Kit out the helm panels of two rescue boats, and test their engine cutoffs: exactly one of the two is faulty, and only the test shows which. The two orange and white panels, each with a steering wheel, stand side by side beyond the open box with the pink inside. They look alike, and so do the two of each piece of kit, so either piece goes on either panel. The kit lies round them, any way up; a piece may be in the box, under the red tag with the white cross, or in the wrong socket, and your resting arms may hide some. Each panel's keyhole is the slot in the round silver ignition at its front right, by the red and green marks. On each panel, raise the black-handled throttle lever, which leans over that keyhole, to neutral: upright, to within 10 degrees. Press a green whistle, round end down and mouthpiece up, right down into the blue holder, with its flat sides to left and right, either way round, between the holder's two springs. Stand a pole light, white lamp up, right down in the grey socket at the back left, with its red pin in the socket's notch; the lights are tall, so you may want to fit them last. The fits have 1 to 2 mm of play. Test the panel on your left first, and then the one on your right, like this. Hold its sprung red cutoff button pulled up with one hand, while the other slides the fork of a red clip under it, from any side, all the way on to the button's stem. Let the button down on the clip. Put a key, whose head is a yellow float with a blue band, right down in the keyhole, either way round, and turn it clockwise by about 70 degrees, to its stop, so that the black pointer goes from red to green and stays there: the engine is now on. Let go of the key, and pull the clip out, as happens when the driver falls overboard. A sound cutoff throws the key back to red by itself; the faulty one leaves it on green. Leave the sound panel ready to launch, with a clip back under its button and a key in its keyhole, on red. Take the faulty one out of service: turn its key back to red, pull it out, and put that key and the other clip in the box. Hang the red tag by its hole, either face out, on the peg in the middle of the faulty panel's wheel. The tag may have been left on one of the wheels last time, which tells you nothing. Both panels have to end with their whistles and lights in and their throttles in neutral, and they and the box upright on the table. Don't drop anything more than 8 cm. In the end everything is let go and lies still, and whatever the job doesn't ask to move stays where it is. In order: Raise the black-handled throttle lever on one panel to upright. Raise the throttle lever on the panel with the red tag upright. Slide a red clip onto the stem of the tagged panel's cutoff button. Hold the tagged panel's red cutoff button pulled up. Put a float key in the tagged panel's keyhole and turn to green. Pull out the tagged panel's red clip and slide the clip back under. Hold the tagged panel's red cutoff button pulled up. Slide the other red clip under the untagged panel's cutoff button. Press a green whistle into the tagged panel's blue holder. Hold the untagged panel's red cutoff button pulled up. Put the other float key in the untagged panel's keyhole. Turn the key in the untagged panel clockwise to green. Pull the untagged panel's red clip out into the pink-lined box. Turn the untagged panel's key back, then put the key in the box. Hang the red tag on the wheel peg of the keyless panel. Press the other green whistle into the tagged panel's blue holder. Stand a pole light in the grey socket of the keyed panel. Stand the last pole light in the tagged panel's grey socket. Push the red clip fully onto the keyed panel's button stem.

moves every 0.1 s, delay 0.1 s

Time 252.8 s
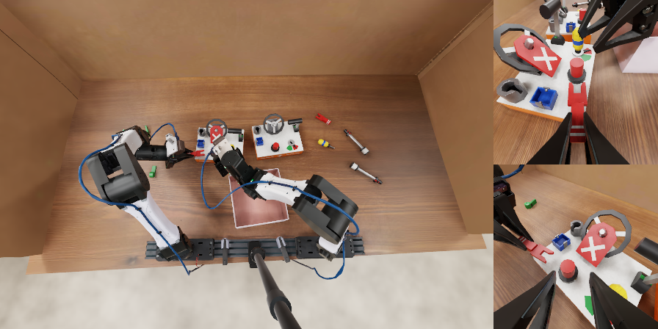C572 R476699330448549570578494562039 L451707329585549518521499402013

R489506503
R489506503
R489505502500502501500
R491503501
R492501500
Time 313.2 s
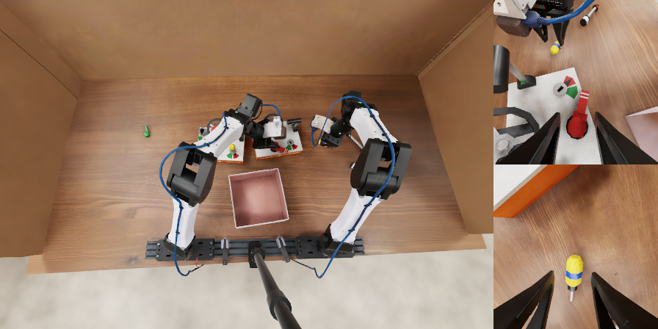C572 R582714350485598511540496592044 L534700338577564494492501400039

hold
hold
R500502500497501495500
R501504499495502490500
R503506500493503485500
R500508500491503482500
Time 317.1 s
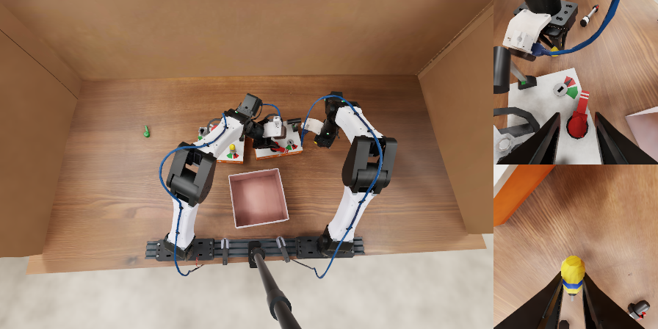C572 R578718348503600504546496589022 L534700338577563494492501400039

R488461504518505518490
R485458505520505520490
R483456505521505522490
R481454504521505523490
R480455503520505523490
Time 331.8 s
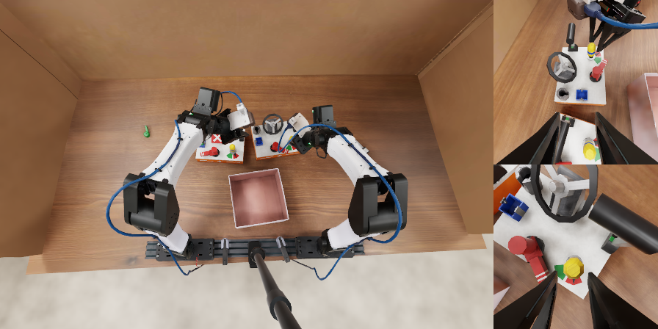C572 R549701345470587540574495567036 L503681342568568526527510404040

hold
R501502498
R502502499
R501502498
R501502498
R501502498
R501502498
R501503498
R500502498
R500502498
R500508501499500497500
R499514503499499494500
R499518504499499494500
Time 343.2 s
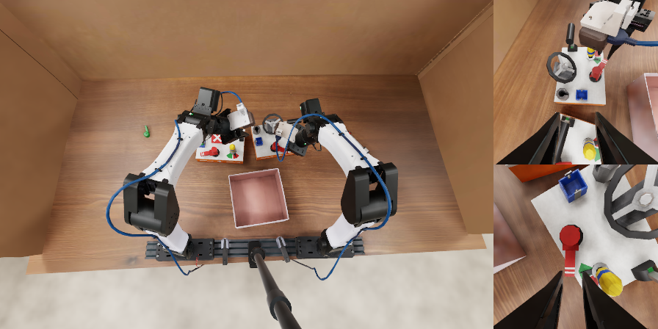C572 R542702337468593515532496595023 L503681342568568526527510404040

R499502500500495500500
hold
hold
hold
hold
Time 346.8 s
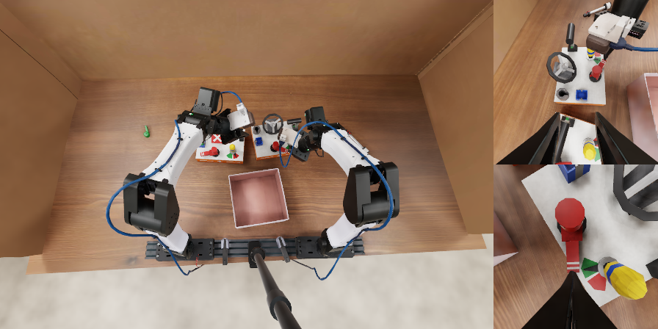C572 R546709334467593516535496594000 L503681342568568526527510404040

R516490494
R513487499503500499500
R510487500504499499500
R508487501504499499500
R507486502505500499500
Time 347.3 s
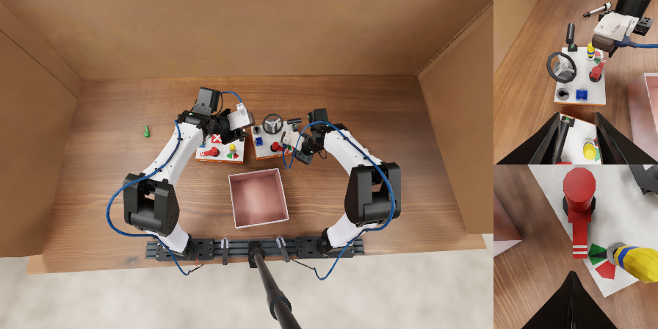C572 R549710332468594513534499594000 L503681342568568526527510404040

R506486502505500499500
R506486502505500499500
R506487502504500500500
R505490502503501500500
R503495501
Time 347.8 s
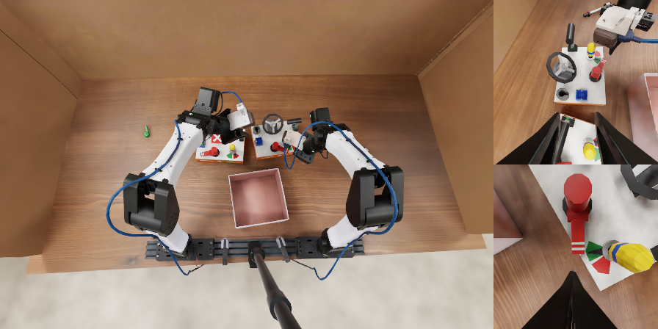C572 R550707332469594515534496594000 L503681342568568526527510404040

hold
hold
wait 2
R500500500500500500528
R500500500500500500528
R490501505501498500517
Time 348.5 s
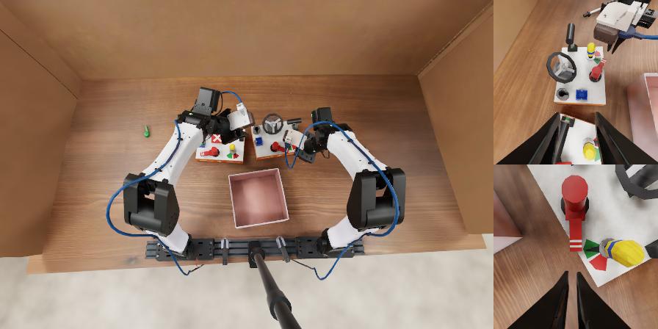C572 R550707332469594516534495594027 L503681342568568526527510404040

R482501509502496501500
R482501510502496501500
R478501512502495501500
R478502514502496501500
R481503514502497501500
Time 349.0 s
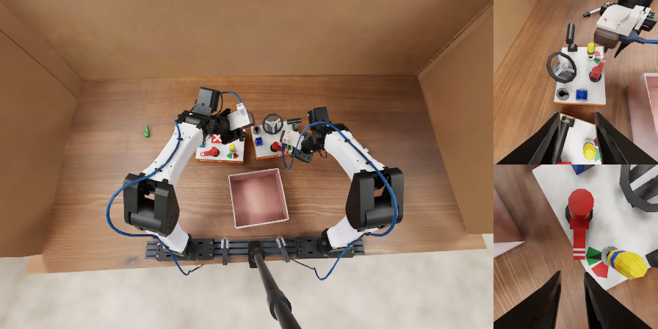C572 R546706333468593517531493595027 L503681342568568526527510404040

R483506512
R485508511
R486508510
R487508510
R487509510
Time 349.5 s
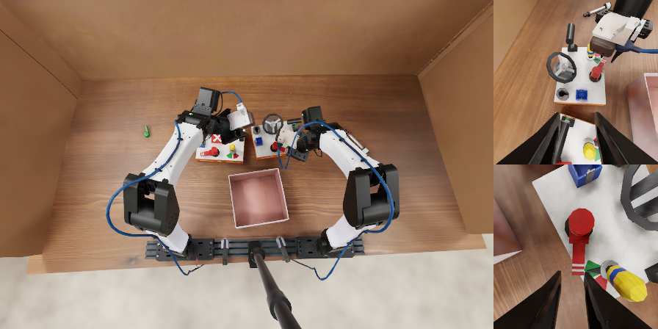C572 R543707334467593517529493595027 L503681342568568526527510404040

R487508509
R488508508
R488508509499500500500
R489508508
R490507508
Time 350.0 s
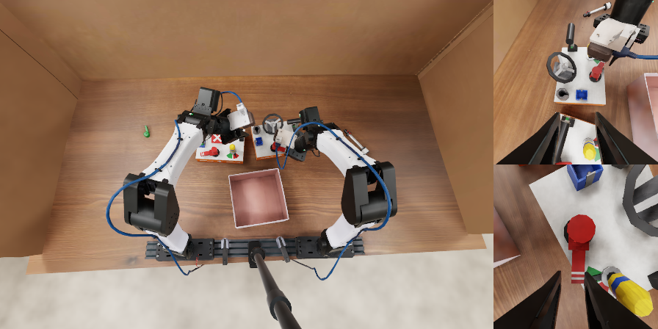C572 R542709335467593517530493595027 L503681342568568526527510404040

R491504508
R491503508
R491503508
R493503506
R496502504
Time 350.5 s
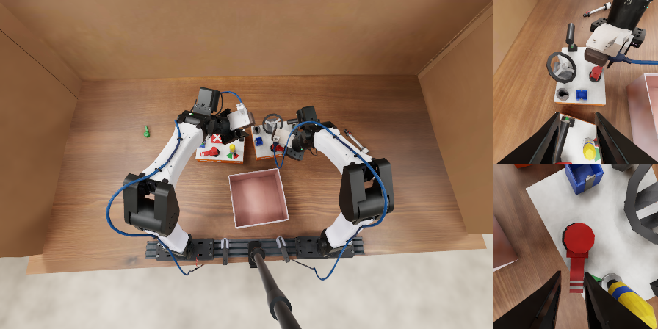C572 R540710336467593516529494595027 L503681342568568526527510404040

R499501503
hold
hold
hold
hold
R500500500500500500472
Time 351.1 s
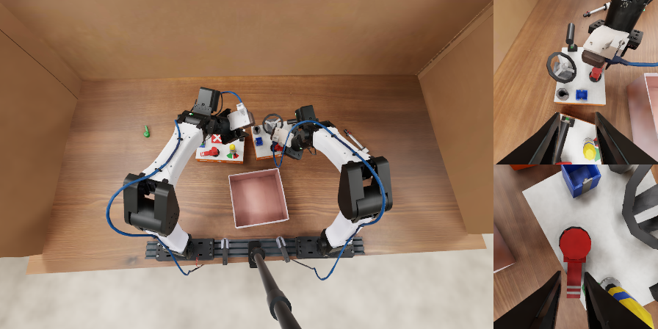C572 R540711337467593516530494595027 L503681342568568526527510404040

R500500500500500500472
R500500499500500500487
R500500499500500500487
R508500494499501500487
R516499490
R516500490
R519500488
R522500488
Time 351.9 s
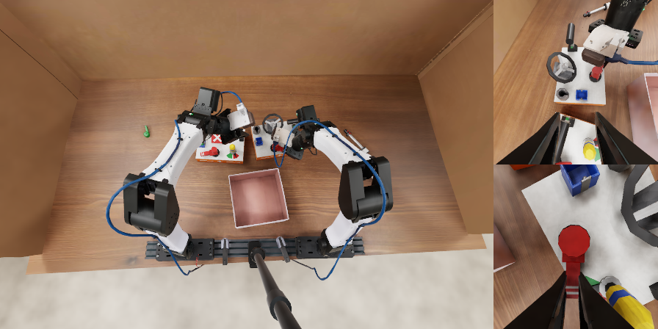C572 R540711337466593516530494595013 L503681342568568526527510404040

R525498488
R525496488
R522496489
R522491489
R522487489
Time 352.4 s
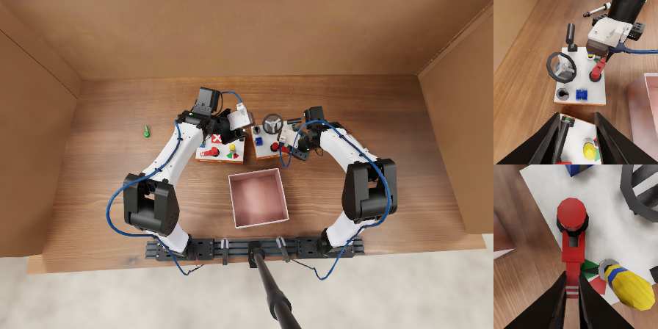C572 R546711335466593515530495595013 L503681342568568526527510404040

R517487491
R512490494
R507493494
R507493494
R506494494
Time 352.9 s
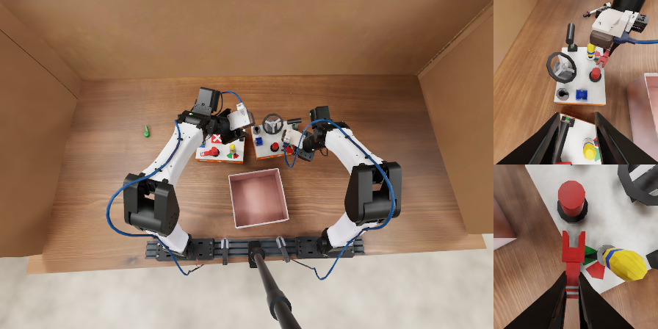C572 R549709334467593515530495595013 L503681342568568526527510404040

R506493494
R505495495
R503499495
R502502496
R501502498
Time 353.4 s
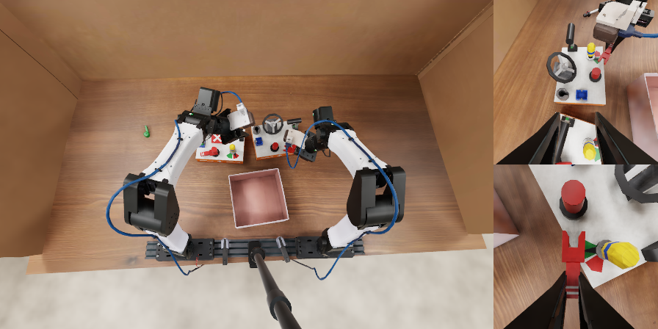C572 R551707333467593516530494595013 L503681342568568526527510404040

hold
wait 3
R497488498500498500490
R494476495
R487465493502496500490
R482457496506495501490
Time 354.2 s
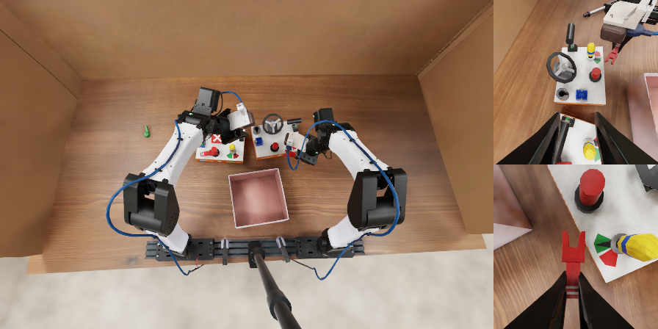C572 R551704328468594510530500596013 L503681342568568526527510404040

R476456493506495501490
R480469498505496501490
R477476493504497501490
R474479487503498501490
R469477478502497501490
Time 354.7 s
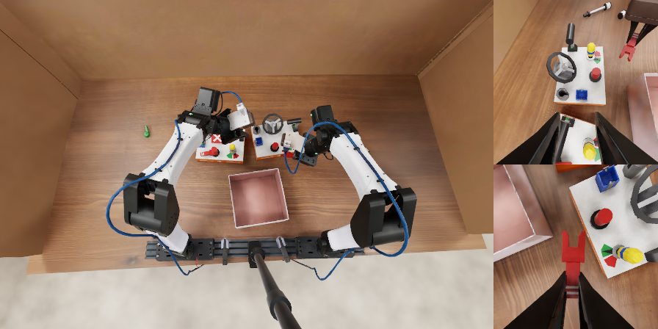C572 R545693323467593512523496597013 L503681342568568526527510404040

R477483482
R477493478499499500490 L508501502498498501500
R474499473 L516502504496496503500
R469499467498499499490 L523503507495494504500
R477497477 L519502509495494504500
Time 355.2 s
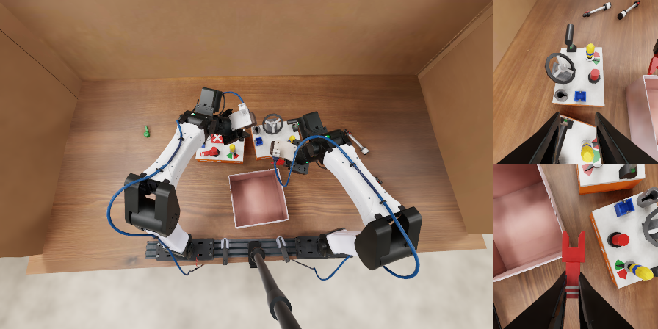C572 R534687312465593512517494598013 L507680342567569525528508404040

R478502479499501500490 L523508510494491505500
R476508476498500499490 L529513512493488507500
R470510469 L539516512492486508500
R478507478499500500490 L528513512493487507500
R480511480 L525515512494486506500
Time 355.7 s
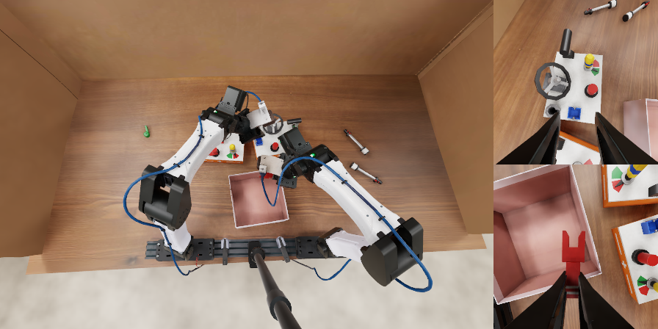C572 R525688302465593509514495599013 L519684343562575524533503406040

R478517480500501500490 L527517511495485506500
R474523473499499499490 L534521510495484507500
R482517480 L528517509497487506500
R485522484499501499490 L525516510498486505500
R485529486500501500490 L525516511500486504500
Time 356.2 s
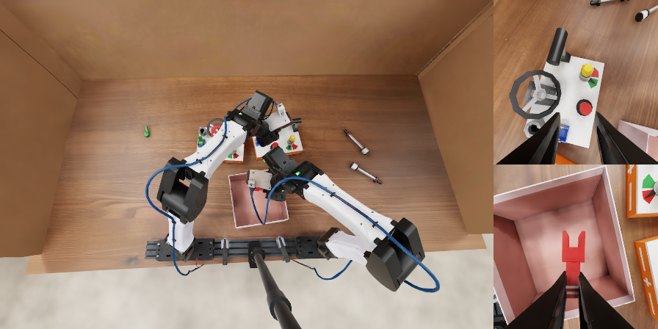C572 R518695294464593509511495599013 L531690343553581525544499410040

R484537481499499499490 L530519510500486504500
R490529485497500497490 L523517507500489504500
R494532490497500497490 L518515508500489503500
R494533494 L515510510501490502500
R496536492497499497490 L516509510502491502500
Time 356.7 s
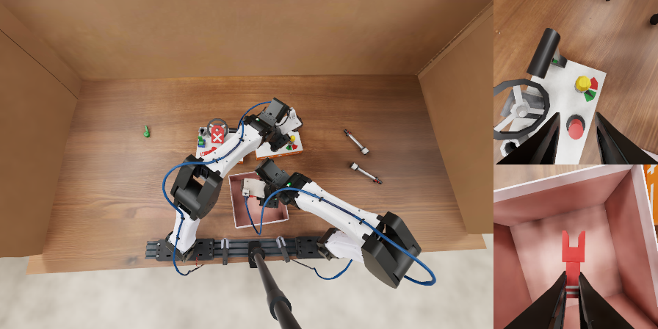C572 R513705290462592510509493599013 L539696343547584528553499415040

R498532491497499496490 L515510507502492502500
R498527494498499497490 L514510507502493502500
R498523495 L513509508502493502500
R499520495 L513508508502493501500
R499518495 L512508507502494501500
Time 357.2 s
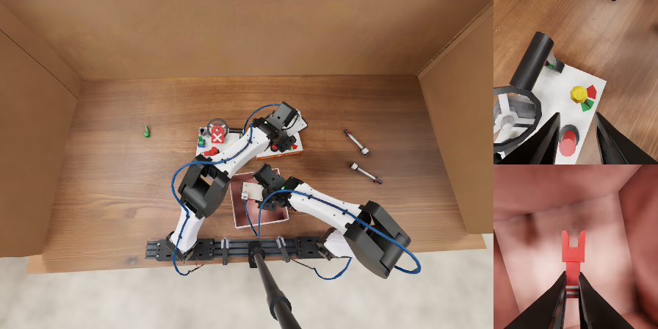C572 R512714289463593509508494599013 L544700343544584531558500418040

R498517495 L511507507502494501500
R498514495 L508506508502495501500
R499514495 L506504508502496501500
R499515496 L505502508503497501500
R499515496 L505501508503497501500
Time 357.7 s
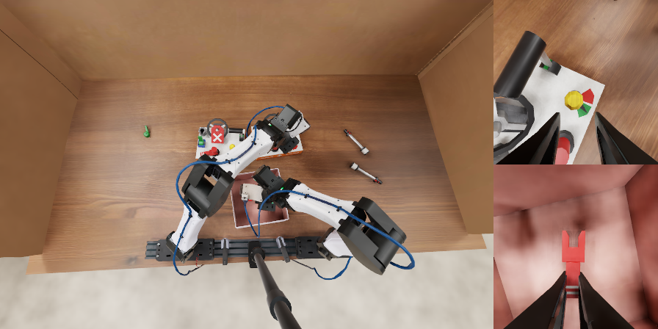C572 R512718289463593509508494600013 L546701343543585531560499420040

R499512495 L505502508503497501500
R499509496 L505502508502497501500
R498508496 L503502506
R498508496 L501502503
R498508496
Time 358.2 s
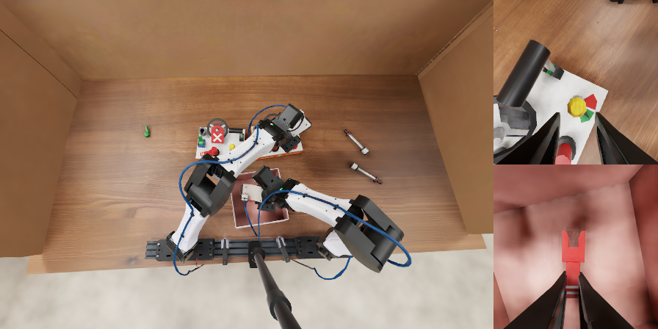C572 R512719289464593508508494600013 L547702344542584534562501421040

R500506497
R500503498
hold
hold
R500501500500500500518
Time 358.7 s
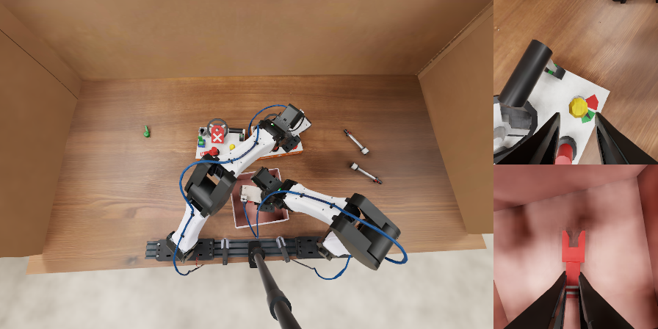C572 R512721288465593507508495600013 L547702345541584535562502422040

R500501500500500500518
R499486504501500502514
R499472507502501503500
R499462507502501503500
R495455512504501506500
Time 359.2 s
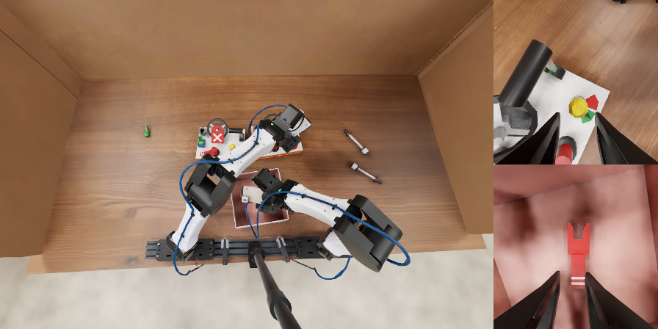C572 R515719286468595505508497600030 L547702345541584535562502422040

R493456513506507507500 L503507502500496500500
R495461510506513507500 L505513503499492501500
R500463511505520507500 L506516504499493501500
R504464512505524507500 L505515506499495500500
R510465513505526507500 L503510507500497499500
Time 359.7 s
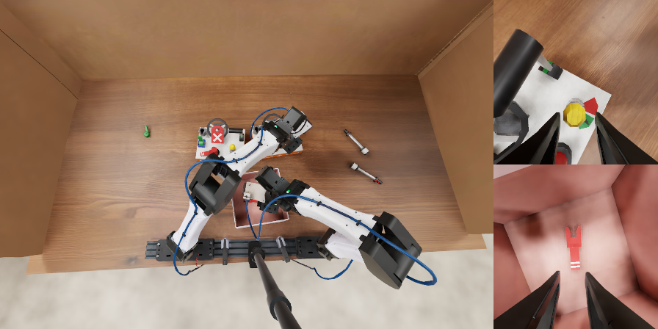C572 R515707288465592514523494597030 L549707345538586534566501425040

R516466515505528506500 L503506507
R523469516505528506500 L501502506
R528470518505529505500 L501499505
R535472520505528505500 L500498504
R539473522504528505500 L500498504
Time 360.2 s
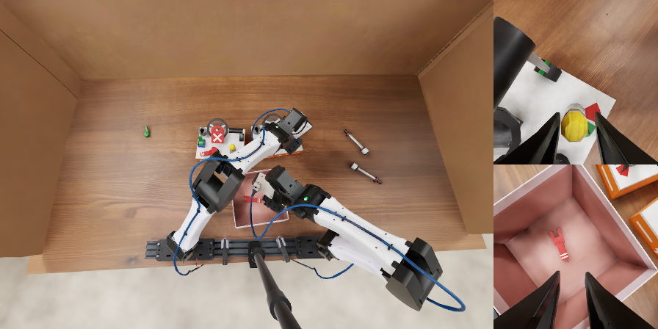C572 R521697291465589528550492587030 L550709346538586535566501425040

R529480517504520504500 L499498504
R529482516504518503500 L499499504
R534481517504517503500 L499499503
R534480517504517503500 L499499502
R534478518505515504500 L498500502501499500460
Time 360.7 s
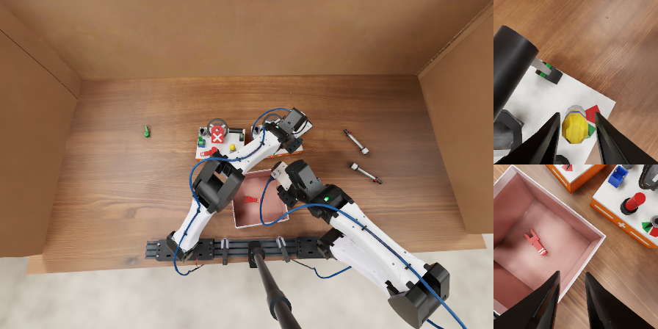C572 R534691297471587540571492570030 L550708346539585535567501425040

R536478519505515504500 L498500502501500500460
R535476519505513504500 L498500500500500501479
R533475518506510504500 L499501499500500500479
R533472520507509504500 L500500499500500500479
R531471519508507504500
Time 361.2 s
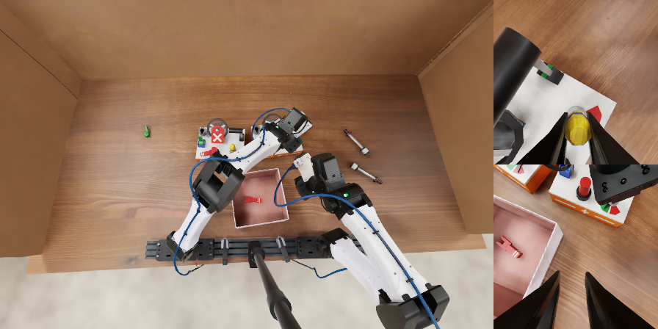C572 R551688304480586546587493550030 L550708347539585536567501426022

R532471519508506504500 L499501499500496500490
R534473519507505503500 L499500500500492500490
R532474519507504503500 L498501501500490500490
R530477518507503502500 L498501500500487501490
R528479516506502502500 L498501500500486501490
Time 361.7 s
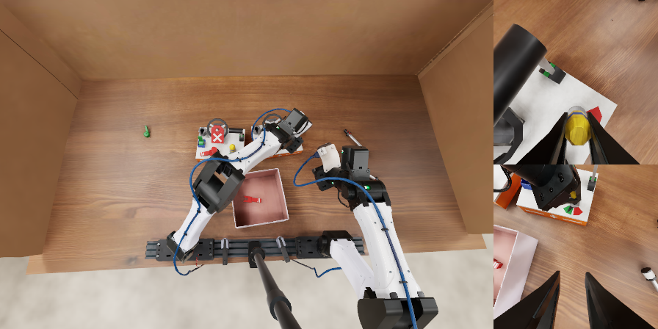C572 R565684310484585551593495538030 L550708347537585538571500430022

R525479515506501501500 L498500500501487501490
R522479514506501501500 L498500500501488501490
R515481511506499501500 L498500500500491501490
R513482509506499501500 L498500500500491501490
R512483508506499500500 L498500500500491501490
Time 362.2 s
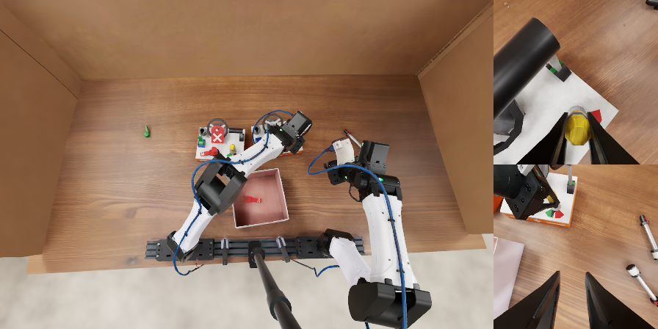C572 R574682313485584552594496533030 L550708347531585543580500441022

R512483508506499500500 L498500501500491501490
R512483509506499500500 L498501501500492501490
R512483509506499500500 L498500500500492501490
R511483509506500500500 L499501500500492501490
R511482509506500499500 L499501500500493501490
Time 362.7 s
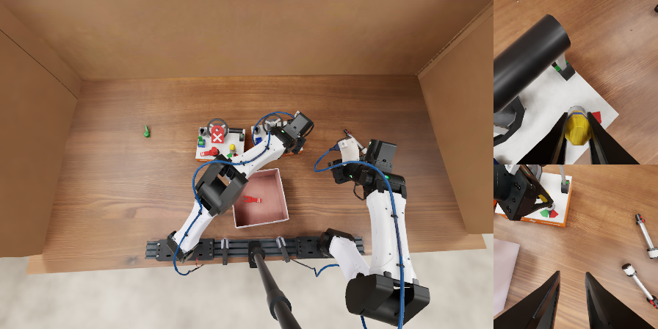C572 R577683314485584553595497532030 L549708347528585545585500447022

R509482508506499499500 L499501501500488502490
R507482508506499499500 L498501501500483502490
R505483507506499499500 L498501501500478501490
R505483507506499500500 L498500501500476501490
R505483507506499500500 L498500500500475500490
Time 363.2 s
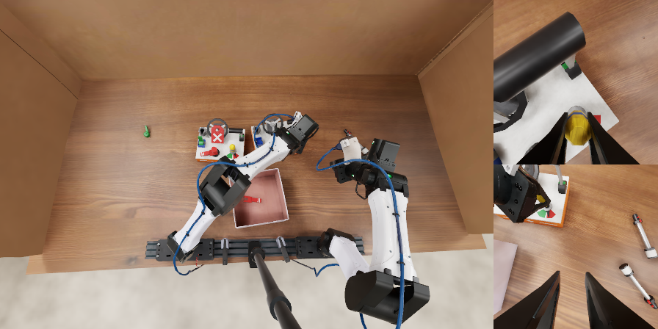C572 R579682315485584553595497531030 L549708348518585549594501465022

R505483507506499499500 L497501500500475500490
R502486505504499499500 L497500500500476500490
R501492502 L498500500501477500490
R501495500 L498501500501484500490
R501498499 L498501500501490500490
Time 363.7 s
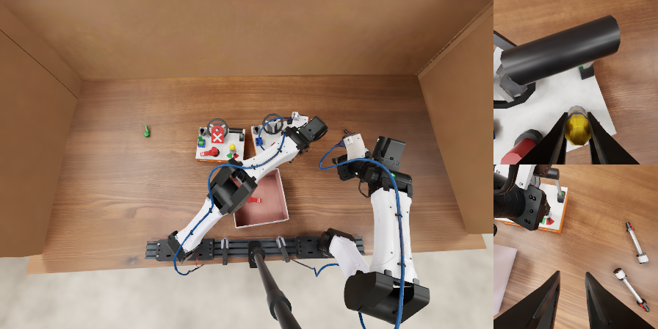C572 R580679317485581556595495532030 L549708348504586552600501491022

L498500500501495500490
L499500499501497501490
hold
hold
hold
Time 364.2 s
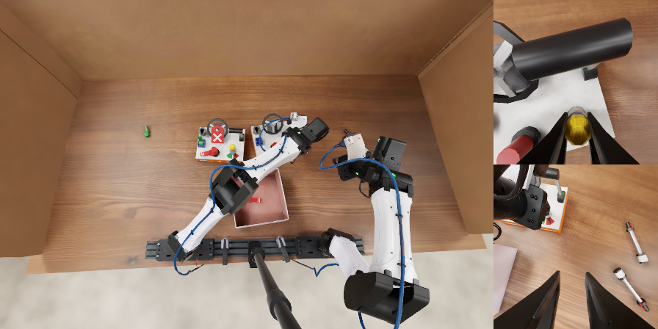C572 R580678317485581556595495532030 L549708348503585552600500495022

hold
hold
hold
hold
hold
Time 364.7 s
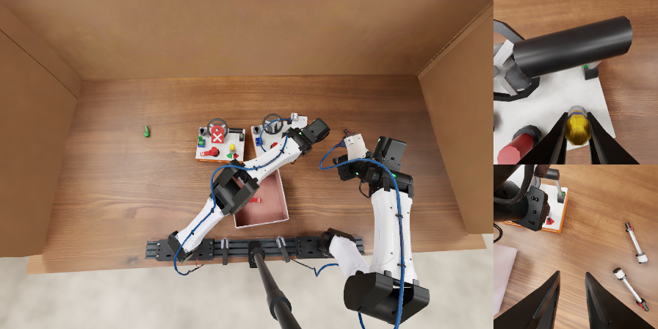C572 R580678316485581557595495532030 L548708348501585553600501496022

L499498502
L499495504499501498490
L499493505
L499492504
L500488503
L500487502
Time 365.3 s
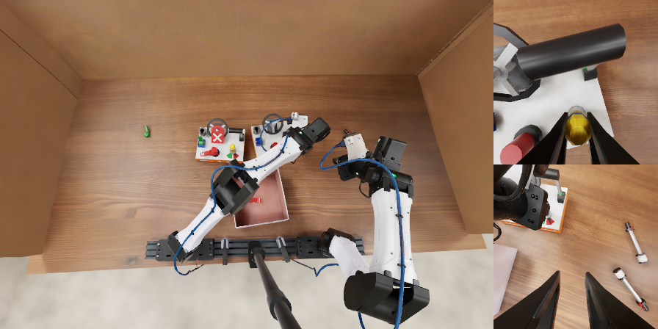C572 R580678316485581557595495532030 L549707348501585553600501496022

L501483503
L501481502
L501480502
L501482501
L502486501
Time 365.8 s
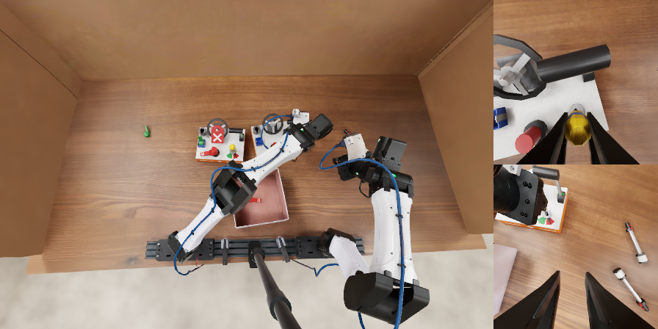C572 R580678316485581557595495532030 L549702348501585553600501496022

L502491501
L501496501
L500498500
L500498500
L500498500
L500498500
L500498500
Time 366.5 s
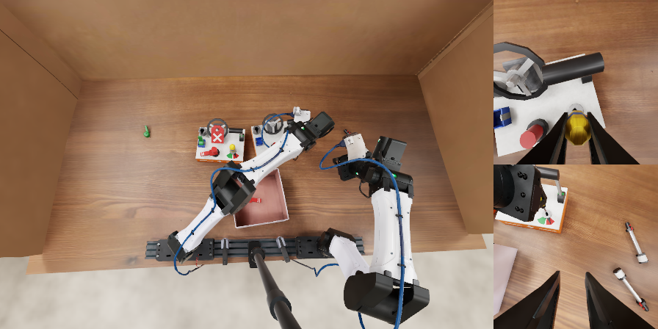C572 R580678316485581557595495532030 L549700348502585553600500496022

L500498501
L499497501
L499497502
L499497501
L500497501
